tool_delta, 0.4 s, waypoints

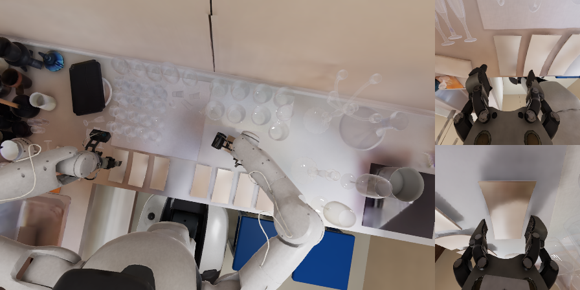R 98 1056 31, 0 100 0, 44 0 90, 85. L -456 968 -23, 0 100 1, 98 0 -19, 77. Camera 1071, 0 100 5, 100 0 0

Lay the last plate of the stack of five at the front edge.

R498500511499500500501 L500500501500500501501
